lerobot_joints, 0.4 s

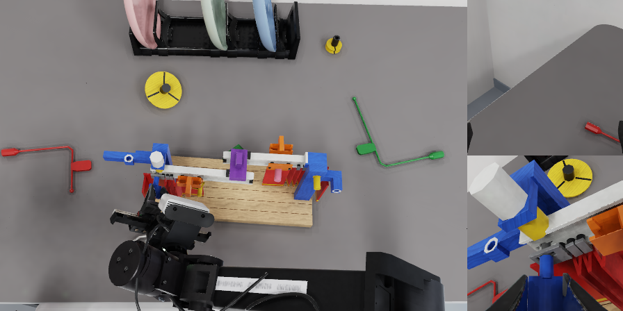R joints 77 106 69 -1 55 72, 242 109 157, 90 23 -38, -4 -81 -59, 21. L joints 66 23 46 -47 31 7, 161 431 274, 75 54 -38, 60 -80 6, 85. Camera -5 9 853, 42 -4 -91, 0 -100 4
{"right_j1.pos": 76.7, "right_j2.pos": 105.8, "right_j3.pos": 68.9, "right_j4.pos": -0.9, "right_j5.pos": 54.6, "right_j6.pos": 72.5, "right_grip.pos": 24, "left_j1.pos": 66.4, "left_j2.pos": 22.5, "left_j3.pos": 46.2, "left_j4.pos": -46.8, "left_j5.pos": 31.3, "left_j6.pos": 6.6, "left_grip.pos": 99}

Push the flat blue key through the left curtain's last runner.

{"right_j1.pos": 76.2, "right_j2.pos": 104.1, "right_j3.pos": 58.1, "right_j4.pos": 22.3, "right_j5.pos": 52.5, "right_j6.pos": 74.9, "right_grip.pos": 0, "left_j1.pos": 66.4, "left_j2.pos": 22.5, "left_j3.pos": 46.2, "left_j4.pos": -46.8, "left_j5.pos": 31.3, "left_j6.pos": 6.6, "left_grip.pos": 100}
